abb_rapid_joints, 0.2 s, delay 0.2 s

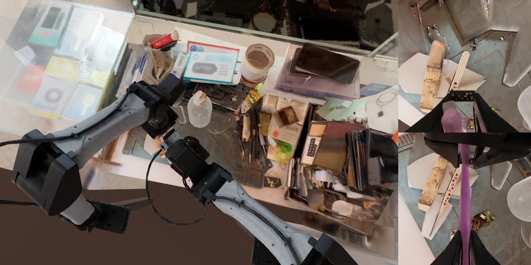R joints 59 106 68 -17 9 -2, 255 75 91, 42 42 -81, 82 -55 14, 10. L joints -26 111 80 -60 0 -81, 317 157 69, -1 1 -100, 82 -57 -2, 24. Camera 151 0 776, 24 5 -97, 20 -98 0
T_ROB_R: MoveAbsJ [59.4,105.7,67.8,-16.6,8.8,-2.0], vmax, fine, tool0;
T_ROB_R: g_MoveTo 10.0;
T_ROB_L: MoveAbsJ [-25.8,110.9,80.5,-60.4,0.0,-81.1], vmax, fine, tool0;
T_ROB_L: g_MoveTo 24.0;

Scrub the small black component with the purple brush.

T_ROB_R: MoveAbsJ [59.2,106.5,67.9,-16.8,8.8,-1.7], vmax, fine, tool0;
T_ROB_R: g_MoveTo 0.0;
T_ROB_L: g_MoveTo 18.2;
